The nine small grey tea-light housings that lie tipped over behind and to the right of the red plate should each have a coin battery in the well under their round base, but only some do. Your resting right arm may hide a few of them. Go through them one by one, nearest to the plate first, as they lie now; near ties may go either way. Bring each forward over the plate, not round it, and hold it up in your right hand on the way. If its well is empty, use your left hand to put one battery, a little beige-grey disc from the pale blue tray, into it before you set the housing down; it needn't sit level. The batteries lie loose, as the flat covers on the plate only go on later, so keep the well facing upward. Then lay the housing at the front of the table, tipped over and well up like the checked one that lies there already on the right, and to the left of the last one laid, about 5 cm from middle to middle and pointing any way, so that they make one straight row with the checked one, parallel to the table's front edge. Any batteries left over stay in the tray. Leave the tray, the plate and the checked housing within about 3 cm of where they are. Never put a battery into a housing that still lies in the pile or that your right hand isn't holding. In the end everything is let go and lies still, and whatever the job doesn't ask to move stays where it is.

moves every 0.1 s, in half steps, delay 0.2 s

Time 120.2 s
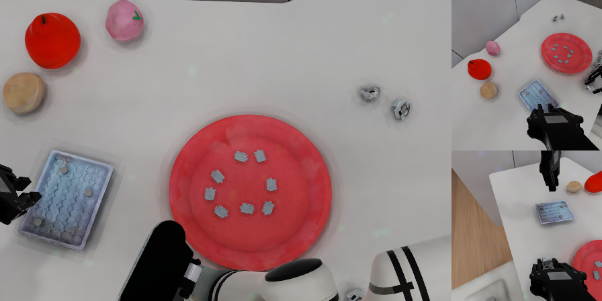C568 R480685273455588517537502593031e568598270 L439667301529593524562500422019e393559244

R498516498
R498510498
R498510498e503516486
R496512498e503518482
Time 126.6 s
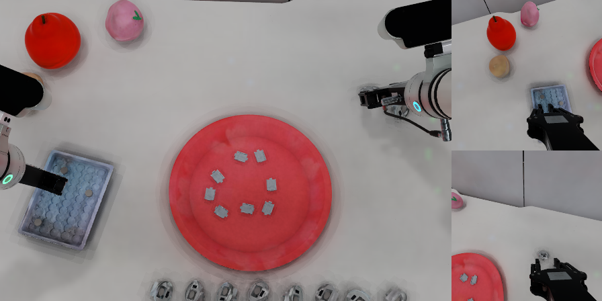C568 R560682345491588546597498525041e599584271 L440686310508598520593500464019e405574260

R498512504
R502508502
R504504500
hold
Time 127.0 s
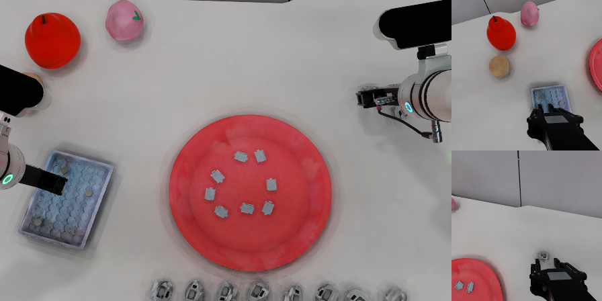C568 R560684345493589546598497521041e597586271 L440686310508598520593500464019e405574260

hold
R502504502 L504502508
R502508504 L505506516
R502510504 L509508519
R500510506 L511508519
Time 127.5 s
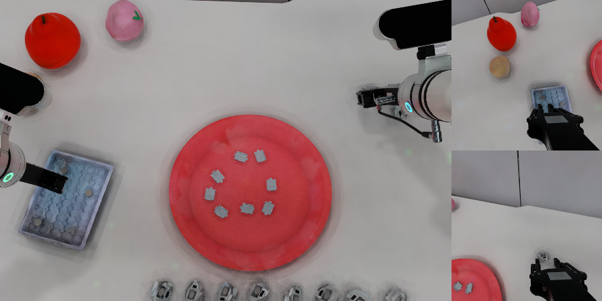C568 R560685346493588546598497521041e597586271 L440686312507598520593500464019e406575261

R500510506 L513506519
R500510504 L511506519
R500510504 L509508517
R500510504 L507510512
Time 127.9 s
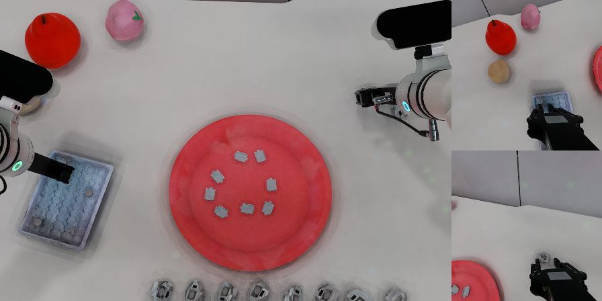C568 R560686347493588546598497521041e595587271 L442688316507598520593500464019e409577264

R500508506 L508508506
R500510504 L504506502
R500510504 L502504500
R500510504 L500504500
